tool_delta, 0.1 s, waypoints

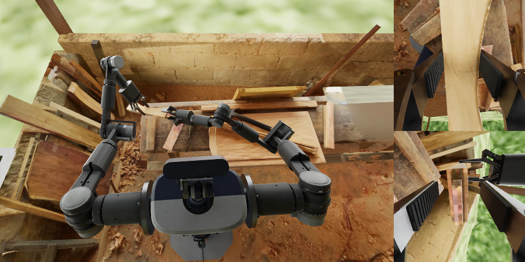R -187 989 609, -78 46 44, -40 -89 22, 56. L -324 1058 678, 37 91 -21, 49 0 87, 42. Camera 1253, -2 89 45, 100 2 0

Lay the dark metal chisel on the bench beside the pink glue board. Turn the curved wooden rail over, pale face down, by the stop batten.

R503498529496500500502 L500500500500500500488
